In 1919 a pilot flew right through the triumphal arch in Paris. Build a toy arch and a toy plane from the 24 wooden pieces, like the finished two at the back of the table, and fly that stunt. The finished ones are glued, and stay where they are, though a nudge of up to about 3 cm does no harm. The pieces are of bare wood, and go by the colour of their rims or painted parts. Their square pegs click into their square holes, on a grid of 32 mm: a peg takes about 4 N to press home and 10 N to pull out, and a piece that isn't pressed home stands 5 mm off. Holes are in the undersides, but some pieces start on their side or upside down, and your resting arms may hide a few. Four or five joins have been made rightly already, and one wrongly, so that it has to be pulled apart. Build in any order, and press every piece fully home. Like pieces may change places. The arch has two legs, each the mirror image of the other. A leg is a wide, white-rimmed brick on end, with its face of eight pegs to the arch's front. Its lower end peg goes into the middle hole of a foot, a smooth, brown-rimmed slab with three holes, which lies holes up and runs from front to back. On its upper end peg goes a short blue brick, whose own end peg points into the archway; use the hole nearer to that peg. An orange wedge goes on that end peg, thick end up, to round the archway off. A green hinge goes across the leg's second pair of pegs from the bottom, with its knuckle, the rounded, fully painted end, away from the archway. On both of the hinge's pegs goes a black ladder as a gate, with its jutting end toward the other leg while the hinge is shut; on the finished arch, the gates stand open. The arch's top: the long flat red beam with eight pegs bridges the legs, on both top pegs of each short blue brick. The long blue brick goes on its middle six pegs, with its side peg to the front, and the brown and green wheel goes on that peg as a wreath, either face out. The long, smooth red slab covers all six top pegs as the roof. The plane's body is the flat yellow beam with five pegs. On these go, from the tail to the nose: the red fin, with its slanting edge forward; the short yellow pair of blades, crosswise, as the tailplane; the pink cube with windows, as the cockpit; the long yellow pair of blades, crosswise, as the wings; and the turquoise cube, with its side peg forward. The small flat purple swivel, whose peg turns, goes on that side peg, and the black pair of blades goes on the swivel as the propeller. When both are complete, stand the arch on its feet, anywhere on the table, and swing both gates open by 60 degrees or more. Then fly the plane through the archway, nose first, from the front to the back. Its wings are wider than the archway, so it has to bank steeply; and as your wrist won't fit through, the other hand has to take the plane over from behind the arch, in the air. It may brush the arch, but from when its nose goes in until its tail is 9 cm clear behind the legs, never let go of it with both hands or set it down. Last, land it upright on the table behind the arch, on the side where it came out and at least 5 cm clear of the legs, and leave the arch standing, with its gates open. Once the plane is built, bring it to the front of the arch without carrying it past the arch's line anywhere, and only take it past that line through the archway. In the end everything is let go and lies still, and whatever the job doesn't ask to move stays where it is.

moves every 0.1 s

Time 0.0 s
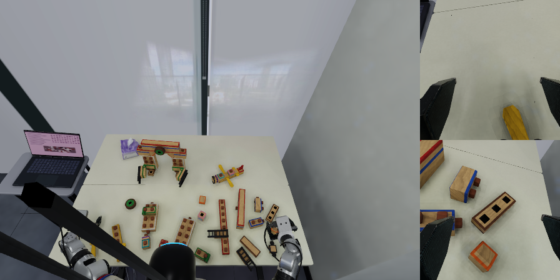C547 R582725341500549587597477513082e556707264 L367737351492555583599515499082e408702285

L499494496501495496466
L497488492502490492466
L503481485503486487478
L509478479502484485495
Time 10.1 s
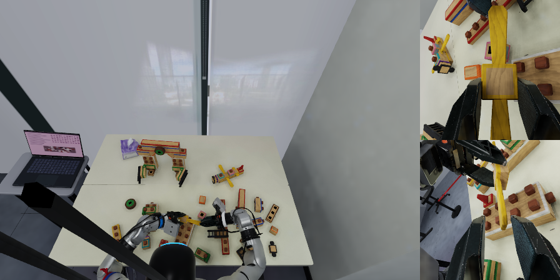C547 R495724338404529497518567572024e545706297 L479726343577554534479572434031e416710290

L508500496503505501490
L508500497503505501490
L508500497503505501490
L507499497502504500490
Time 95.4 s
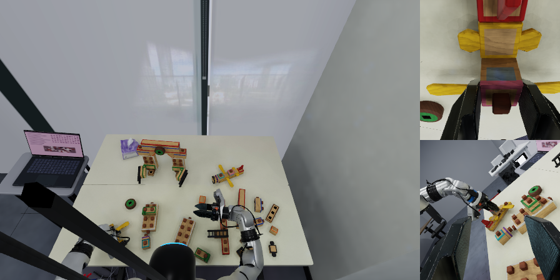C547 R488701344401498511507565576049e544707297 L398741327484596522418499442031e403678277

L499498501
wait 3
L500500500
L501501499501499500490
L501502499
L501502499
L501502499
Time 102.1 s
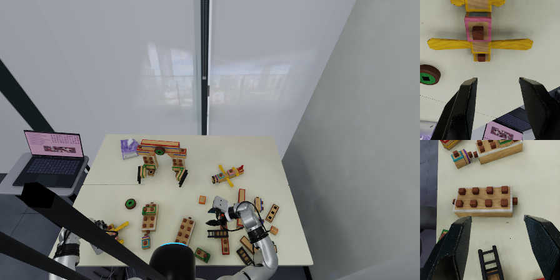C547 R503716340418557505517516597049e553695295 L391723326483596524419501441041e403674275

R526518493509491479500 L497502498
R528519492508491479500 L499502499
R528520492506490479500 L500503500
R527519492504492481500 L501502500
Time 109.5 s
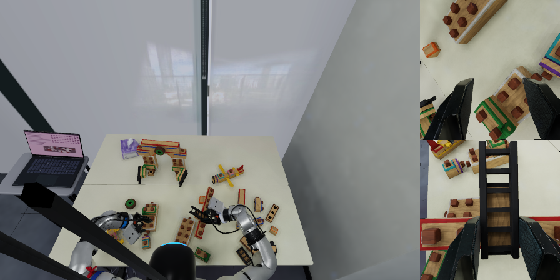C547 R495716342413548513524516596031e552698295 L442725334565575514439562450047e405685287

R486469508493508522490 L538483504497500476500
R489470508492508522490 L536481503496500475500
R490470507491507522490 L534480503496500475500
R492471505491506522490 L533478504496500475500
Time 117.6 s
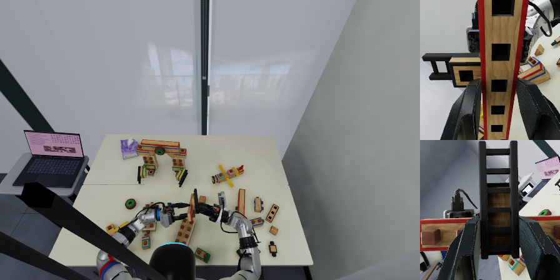C547 R489698346406475525500572569031e542713292 L487700341599493513515570430031e417700299

R506498503 L495502503499497501490
R506497503 L495501503500498502490
R506497503 L495501503
R506497503 L495501503
R506497503 L495501503
R506497503 L495501503
R506497503 L495501503
R506497503 L495501503
R506497503 L495502503
R506497503 L495502503
R506497503 L495501503
R506497503 L495501503
R506497503 L495501503
R506497503 L495501503
R506497503 L495501503
R506497503 L495501503
R506497503 L495501503
R506497503 L495502503
R507497503 L494502504
R507497504501503500490 L494502504500498500490
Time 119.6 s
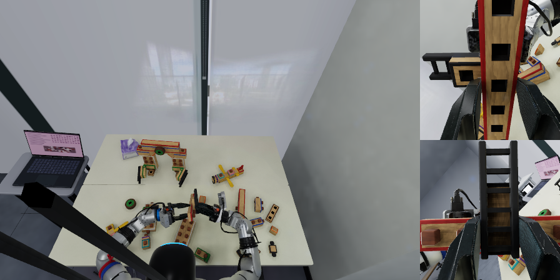C547 R489698346406476526500572569031e542713292 L487700341599493514515570430031e416700299

R507497504501503500490 L494502504500497500490
R507497504501503500490 L494502504499496501490
R507497504501503500490 L494502503499496502490
R507497504501503500490 L494502504499496503490
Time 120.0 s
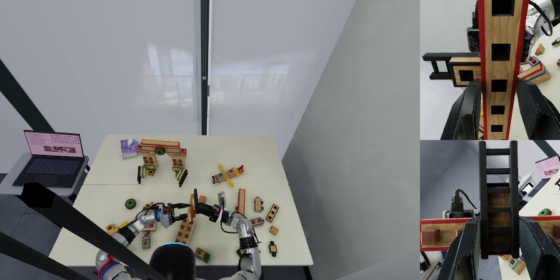C547 R489698346406476525500572569031e543713292 L487700341599493515515570430031e416700299

R507497504501503500490 L494502504500498503490
R507497504501504500490 L494502505500500502490
R507497504501504500490 L494502505500499501490
R507497504501503500490 L494502504
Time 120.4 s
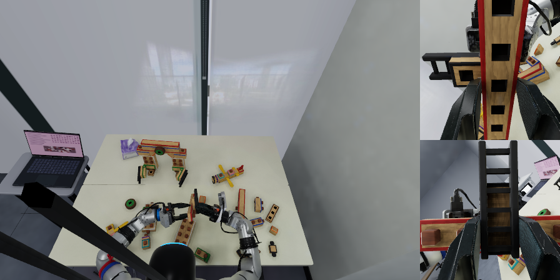C547 R489698346406476526501572569031e543713292 L487700341599493513514570430031e416700299

R507497504 L493502504499497501490
R507498504 L493502504499497501490
R506497504501503501490 L493502504500497501490
R506497504501503501490 L493502504500497501490
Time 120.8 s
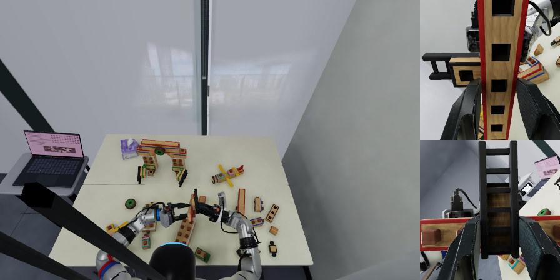C547 R489698346406476526500572569031e543713292 L487700341599493514514570430031e416700299

R506497504501503500490 L493502504500497501490
R506497504501503500490 L493502504500497501490
R506497504501503501490 L493502504500497501490
R506497504501503501490 L493502504500497501490
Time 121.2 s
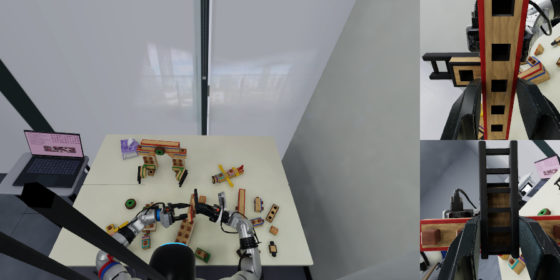C547 R489698346406476526501572569031e543713292 L487700341599493514515570430031e416700299

R507497504501503501490 L493502504500497501490
R507497504501503501490 L493502504500497501490
R506497504501503501490 L493502504500497501490
R506497504501503501490 L494502504
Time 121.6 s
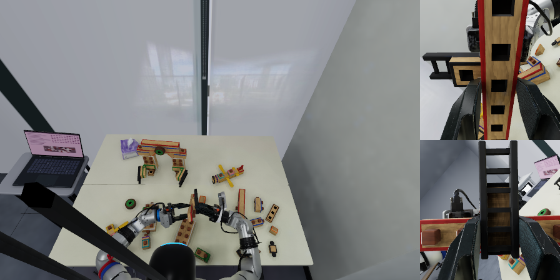C547 R489698346406476526501572569031e543713292 L487700341599493514515570430031e416700299

R507497504501503501490 L494502504
R507497505501503500490 L493503504499497501490
R507497505501504500490 L493503505499496499490
R507497505501504500490 L493503504499496501490
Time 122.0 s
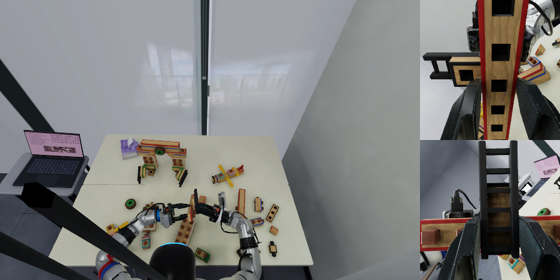C547 R489698346406477526501572569031e543713292 L487700341599492515516570430031e416700298

R507497505501504500490 L493502505500495503490
R508497505501503501490 L494502505500497504490
R508497505501504500490 L494502505500499504490
R508498505501504500490 L493503505500500502490
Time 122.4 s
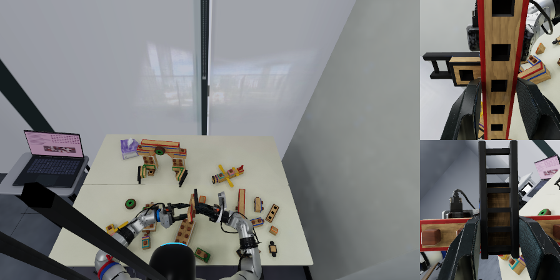C547 R489697345406476526500572569031e543713292 L487699341599493515515570431031e416700298

R508498505501504500490 L493503505499500500490
R508498505501503500490 L493503505499498500490
R508497504501503500490 L493502504499496501490
R508497504501503501490 L493502504499496501490
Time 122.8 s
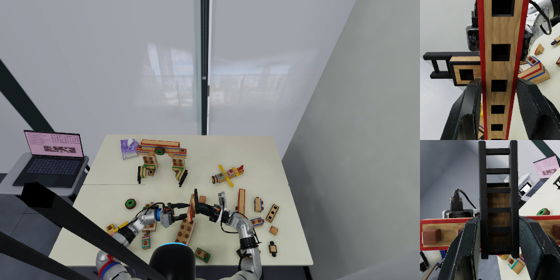C547 R489698346406477526501572569031e543713292 L487700341599493514515570430031e416700299

R507497505501503501490 L494502504499496501490
L502500497
L502499497
L502499498
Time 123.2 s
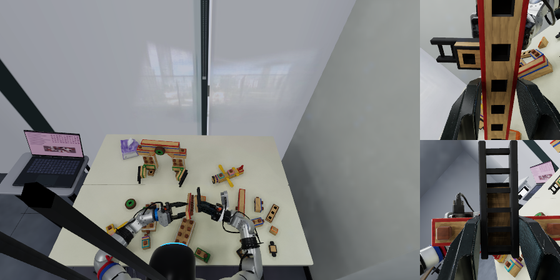C547 R492697347407476529503572570031e544713292 L484701343598495519517570430031e415699298

L501499498
L501500498
hold
hold
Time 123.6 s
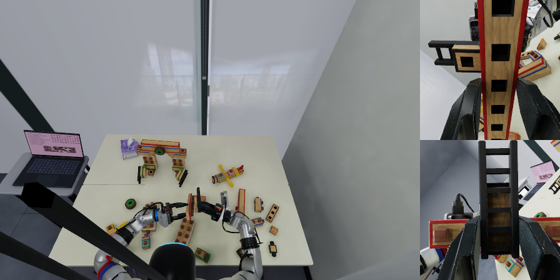C547 R492697347407476529503572570031e543713292 L485701342598495518517569430031e415700298

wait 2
L498500500
L497501500
L496500499
L496500500
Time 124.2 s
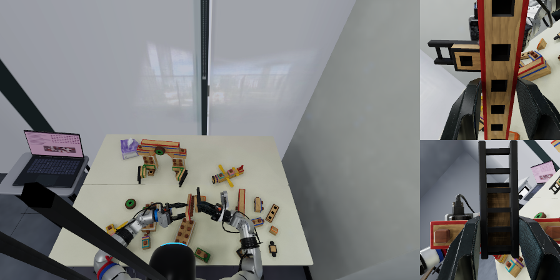C547 R491697347407476529503572570031e543713292 L484701342598495518517570430031e415700297

L495500500
L496499500
L496499501
L497499501
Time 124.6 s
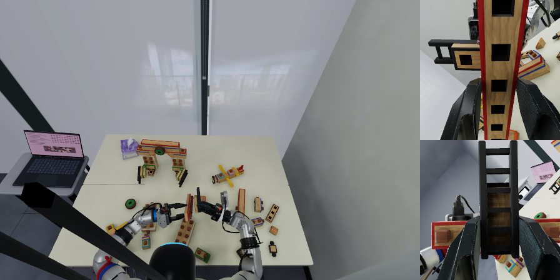C547 R491697347407476529503572570031e543713292 L483701342598495518516570430031e415700297

L498499501
L498499501
L498499501
hold
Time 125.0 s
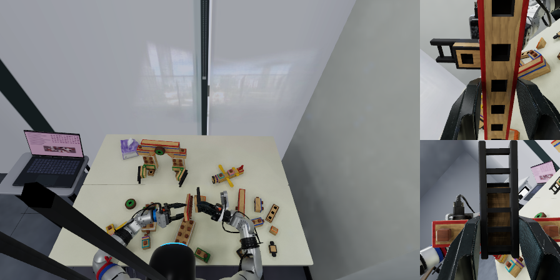C547 R491697347407476529503572570031e543713292 L483701342598495518517570430031e414699297

hold
hold
R504500501 L494499499501501501490
R508500501 L489499498502501501490
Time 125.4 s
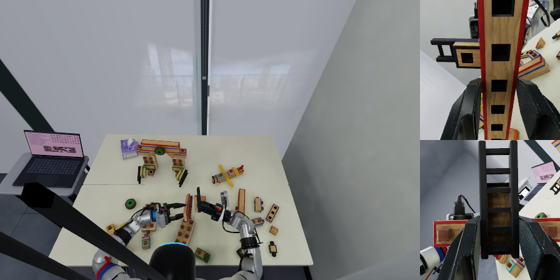C547 R492697347407475529502572570031e544712292 L482701342598495518516570430031e414699297

R508494501 L486490495508502504490
R505489501 L487482492513503507490
R502490500 L492482489515505512490
R501494499 L498488486515507515490
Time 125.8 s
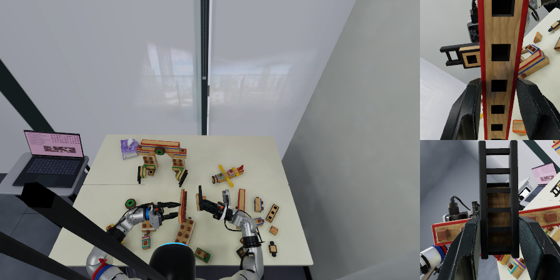C547 R493694348408475529502572569031e544711293 L477696339599502514507580440031e411695295

R501498499 L502501487513508518490
L503509488511508520490
L503517490509507521490
L502520490508507522490
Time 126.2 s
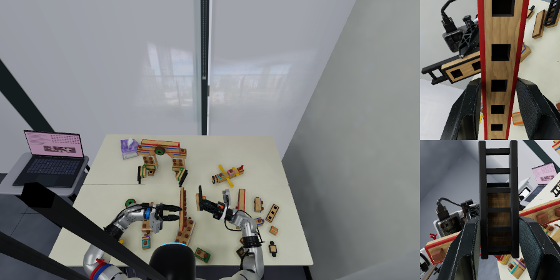C547 R493694347407475529502572569031e544711293 L478698335597523506483586452031e411690296

L500525491507507522490
L499527492506507523490
L497530493505507523490
L496530493505507523490
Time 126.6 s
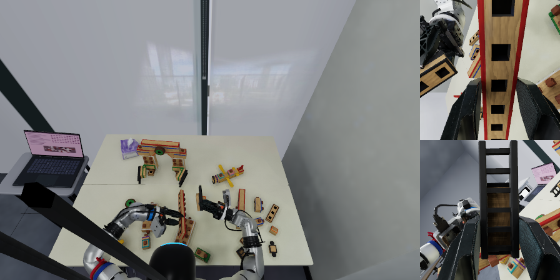C547 R494694347407475529503572570031e545711293 L477706332588547500457581461031e411688297

L494531493505507523490
L493530493505508523490
L491529494505508523490
L489529494505508523490
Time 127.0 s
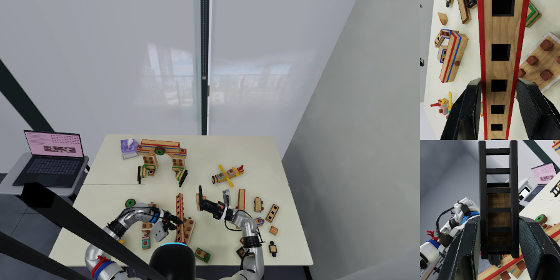C547 R494694347407476529503572570031e545711293 L475716329573568495434569471031e412687298

L486529495506507523490
L486528495506508522490
L484526496506508522490
L483525496506509522490
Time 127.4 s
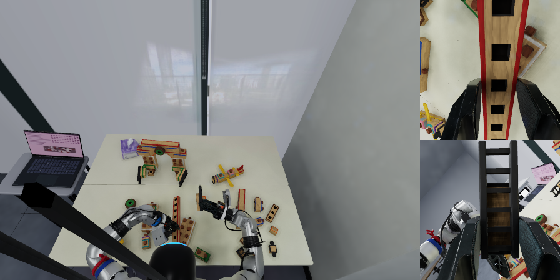C547 R494694347407476529503572570031e545711293 L470724327554584494416552482031e413686300

L481523496506509522490
L480522496507510522490
L479521496507510522490
L478520496507511522490
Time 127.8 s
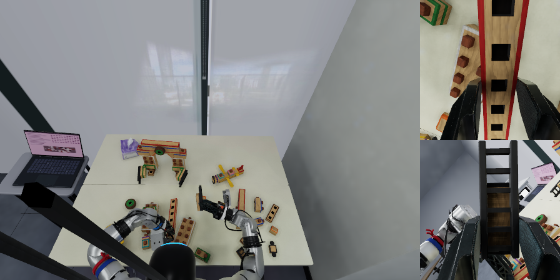C547 R494694347407476529503572570031e545711293 L464730325534594495406534494031e414686300

L479518496507511521490
L480515497507510518490
L484512498505508514490
L487511499504507511490
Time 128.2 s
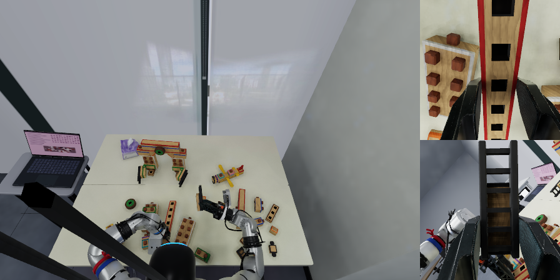C547 R494694347407476529503572570031e545711293 L457735324513599499401513508031e414685301

L489510499503505509490
L491509499503505508490e501494501
L492509498503504507490e501493501
L492510498502504507490
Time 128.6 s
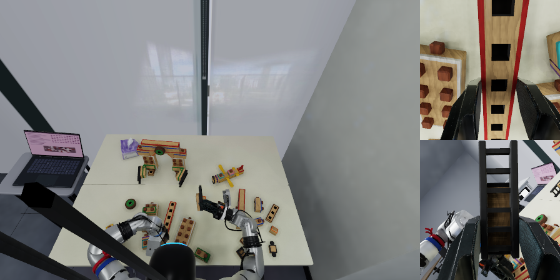C547 R494694347407476529503572570031e545711293 L454738323505600502401505515031e415684301

L491510498502504506490
L493508500502503505490
L495506500501502504490
L496504500501501503490
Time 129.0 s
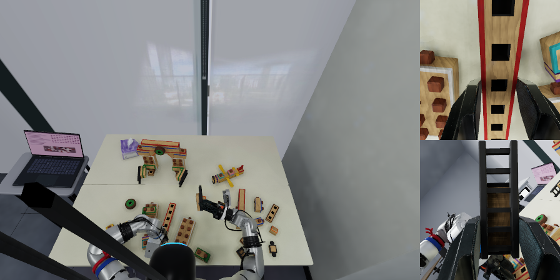C547 R494694347407476529503572570031e545711293 L453739322502600503402501518031e414684301

L497503501
L498502501
L498503501
L498503501
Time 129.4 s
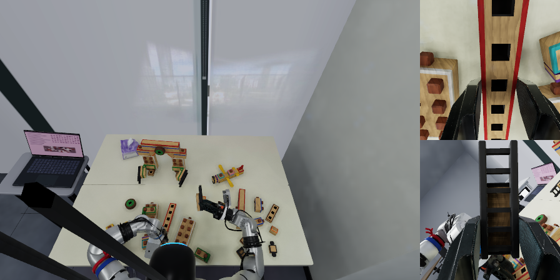C547 R494694347407476529503572570031e545711293 L452740322501600504402500519031e415684301

L498502501
hold
hold
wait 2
L501504500
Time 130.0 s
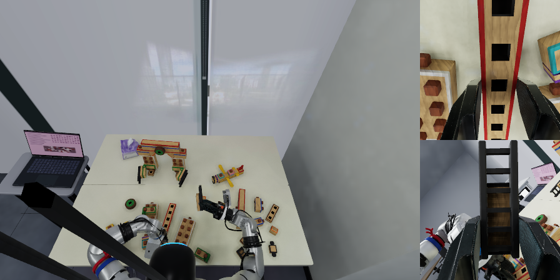C547 R494694347407476529503572570031e545711293 L452740322500600504402499519031e415685301

L501508500
L500510500
L500509501
L500508501
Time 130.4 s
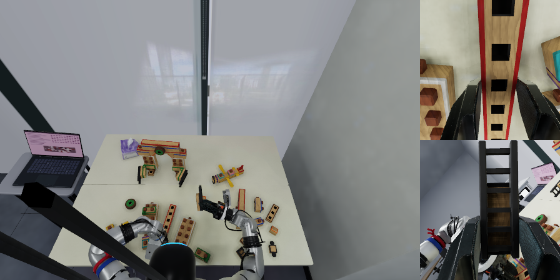C547 R494694347407476529503572570031e545711293 L452743322500600504402499520031e415686301

L501508501
L500507501
L500505501500499499514
L500502500500499499511
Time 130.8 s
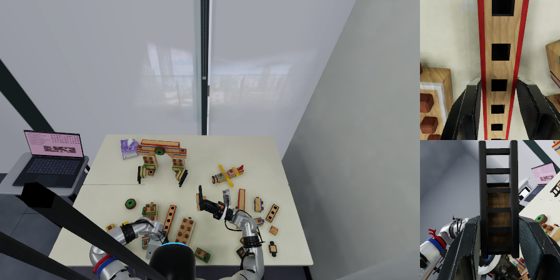C547 R494694347407476529503572570031e545711293 L452745323500600504402499519036e415687301

L500501500500500499510
hold
hold
hold
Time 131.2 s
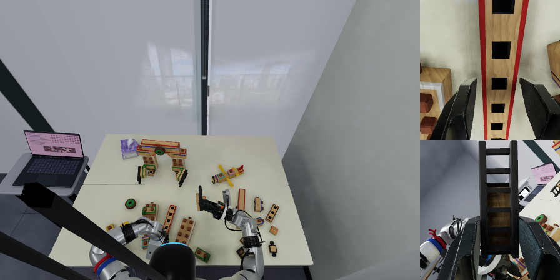C547 R494694347407476529503572570031e545711293 L452746323500600504402500519041e415687301

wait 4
R497504498499500494490 L500494500
R494508496499500488490 L500489500
R492514493498499482490 L501482499
R491519491498498479490 L502478498
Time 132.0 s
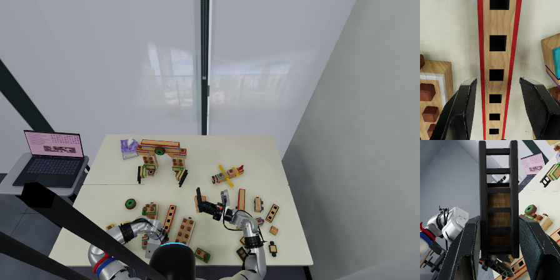C547 R492697346405490530514572568031e546709292 L452742323500600505402499518041e415685301

R493522490498499478490 L502471498
R494523490498499477490 L502466497
R497525490499499477490 L502476497
R500527490498499477490 L502489496
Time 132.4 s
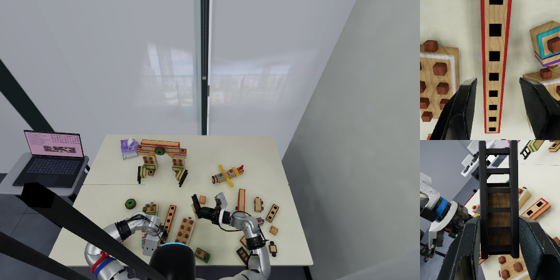C547 R491706343406517528532567567031e549706292 L452733323500600505402500518041e414680300

R503527491499500478490 L502498497e502490501
R506528492500501477490 L502499499e502489501
R509528492500501477490 L500501498
R512529492500501476490 L499503497
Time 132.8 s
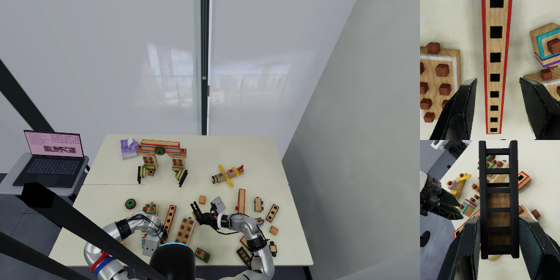C547 R494714339414542528549556567031e551703291 L452732323500600504402500519041e415678301

R515530492500501476490
R516529493501501476490
R519529493502502477490
R521529493502502477490
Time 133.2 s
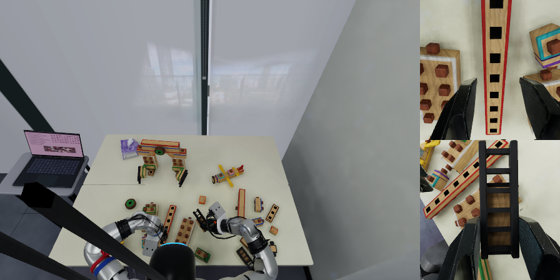C547 R499723336428563529562540567031e553701290 L452732323500600504402499519041e415677301

R524527494502502476490
R526526494502501476490 Le502493500
R527525494502501477490 Le502492500
R526522496503501479490
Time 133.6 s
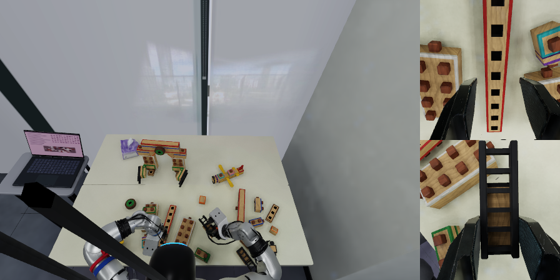C547 R506731333444578530570523568031e555699288 L452731323501600505402500519041e415676301

R521518497502501484490e505491496 L499503499
R518515499502501487490e505491496
R514514500502501490490
R510512501502501493490
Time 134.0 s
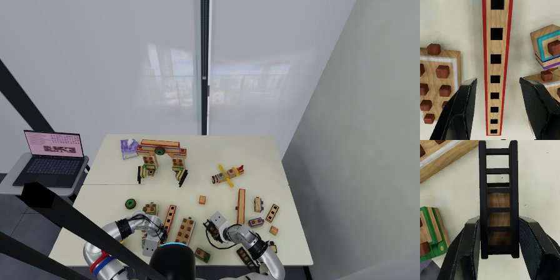C547 R512736331458585531572510569031e557697287 L452732322501600504402500519041e415676301

R510510502502502493490
R510508502502502494490
R510508502502501494490
R509508501502501495490
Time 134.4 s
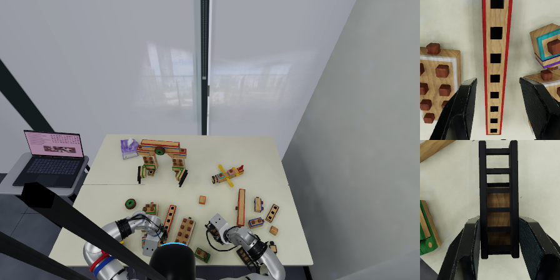C547 R514739331464587532573505568031e557697286 L452732323500600504402500519041e415676301

R510508502502501495490
R508506502502501496490
R506503503501501497490
R503501503
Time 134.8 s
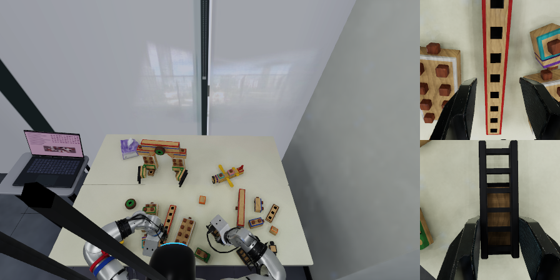C547 R515741330466588533573502569031e557697285 L452732323500600504402500519041e415676301

R503501503
R503501503
R503500504
R503500503
